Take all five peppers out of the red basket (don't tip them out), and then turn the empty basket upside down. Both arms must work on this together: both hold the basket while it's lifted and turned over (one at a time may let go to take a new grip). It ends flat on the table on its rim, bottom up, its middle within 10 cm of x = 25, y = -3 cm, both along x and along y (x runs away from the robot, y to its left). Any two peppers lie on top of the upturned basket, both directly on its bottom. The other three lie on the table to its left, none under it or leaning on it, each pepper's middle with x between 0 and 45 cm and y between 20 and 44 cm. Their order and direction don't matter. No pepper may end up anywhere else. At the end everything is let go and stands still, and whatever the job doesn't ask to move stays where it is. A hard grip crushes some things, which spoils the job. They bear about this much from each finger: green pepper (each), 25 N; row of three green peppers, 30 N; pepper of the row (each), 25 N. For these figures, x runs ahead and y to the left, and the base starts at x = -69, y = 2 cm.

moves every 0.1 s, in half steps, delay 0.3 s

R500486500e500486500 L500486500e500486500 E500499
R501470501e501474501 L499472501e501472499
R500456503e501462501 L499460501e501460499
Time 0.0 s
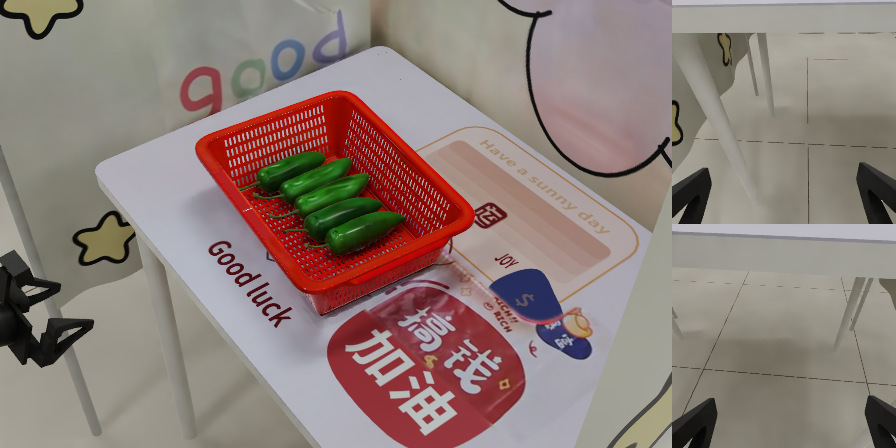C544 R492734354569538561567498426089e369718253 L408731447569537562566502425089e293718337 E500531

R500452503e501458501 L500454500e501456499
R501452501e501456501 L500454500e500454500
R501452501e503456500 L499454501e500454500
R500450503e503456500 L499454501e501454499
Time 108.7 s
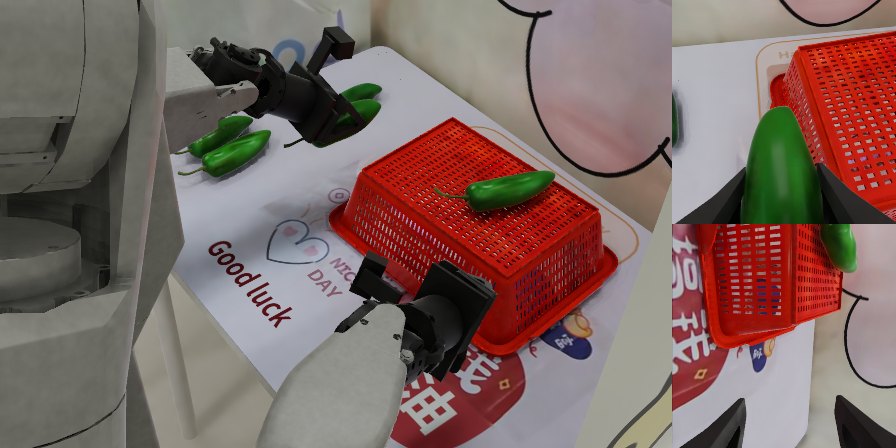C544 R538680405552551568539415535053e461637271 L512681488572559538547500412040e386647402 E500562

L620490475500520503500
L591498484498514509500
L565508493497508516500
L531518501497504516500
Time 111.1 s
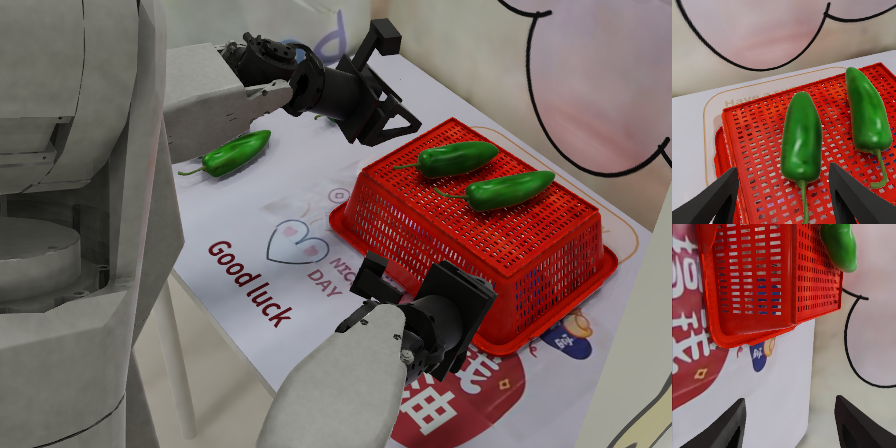C544 R538680405552551568539415535053e461637271 L518666474581547534539501408055e384646395 E500562

L486496495
L500490506
L502492507
L502492507
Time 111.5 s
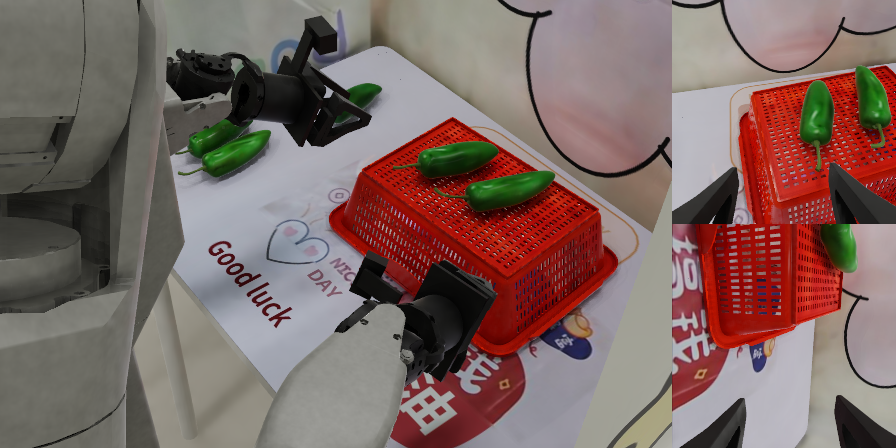C544 R538680405552551568539415535053e461637271 L506664472582542539544500410055e375645386 E500562

L502494504
L500496503
hold
hold
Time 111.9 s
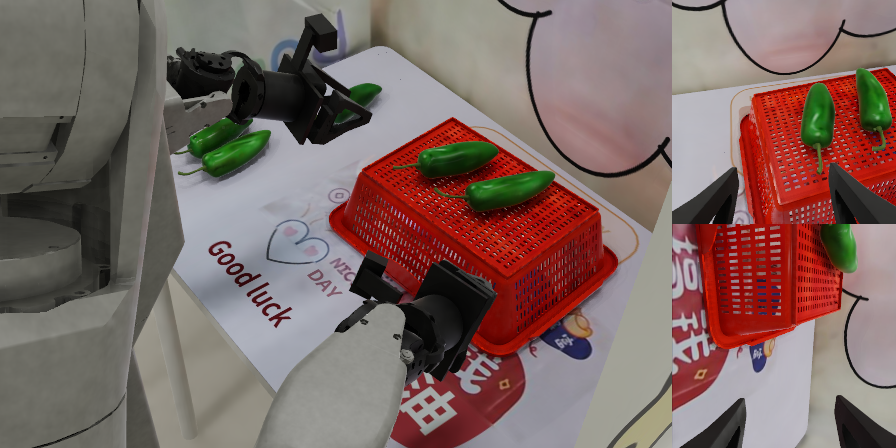C544 R538680405552551568539415535053e461637271 L507663473582541540544500410055e375645386 E500562

hold
hold
hold
hold
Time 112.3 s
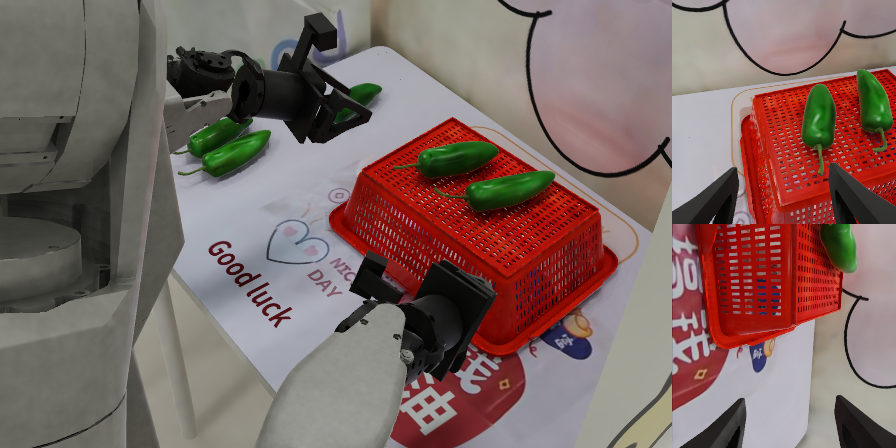C544 R538680405552551568539415535053e461637271 L507663473582541540544500410055e375645386 E500562

hold
hold
hold
hold
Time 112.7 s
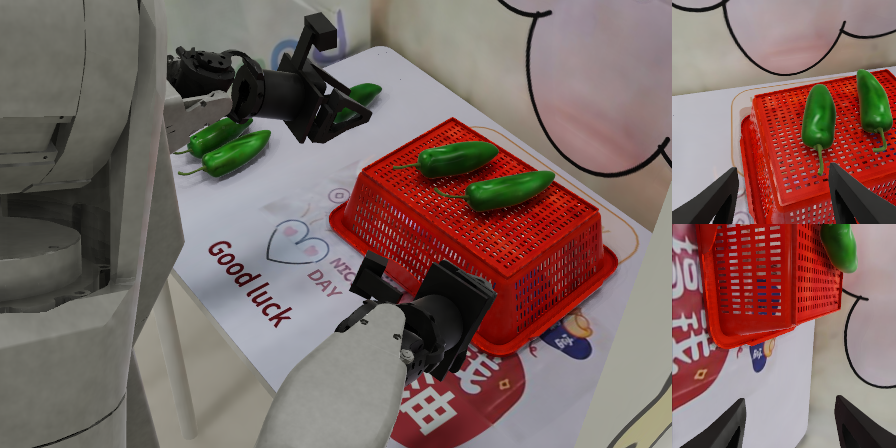C544 R538680405552551568539415535053e461637271 L507663473582541540544500410055e375645386 E500562

hold
hold
hold
hold
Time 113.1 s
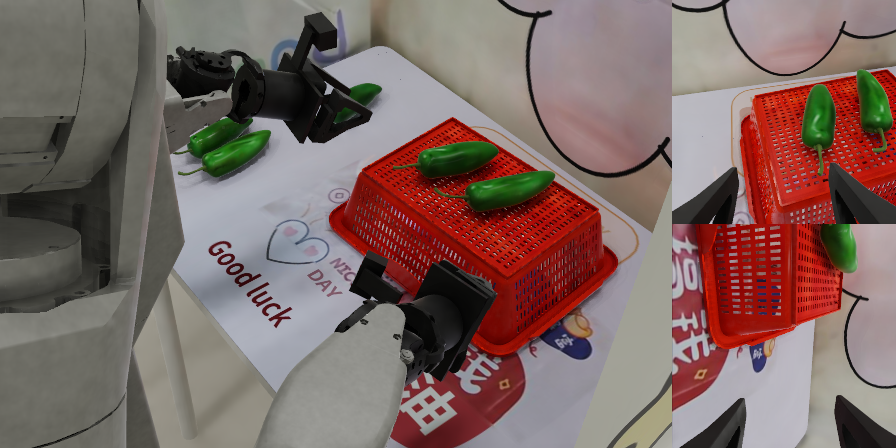C544 R538680405552551568539415535053e461637271 L507663473582541540544500410055e375645386 E500562

done
